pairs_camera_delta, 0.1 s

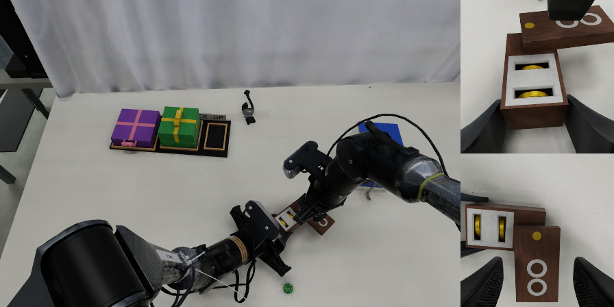R 175 104 617, -6 48 87, 76 -55 36, 54. L 106 161 656, 69 -16 70, 60 66 -45, 42. Camera 655, 0 -56 -83

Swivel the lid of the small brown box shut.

R: position x=-1 y=+1 z=+1 rotation rx=-0.5 ry=-0.4 rz=-0.3 grip=+1 | L: position x=+0 y=+0 z=+0 rotation rx=+0.0 ry=+0.1 rz=+0.1 grip=-11
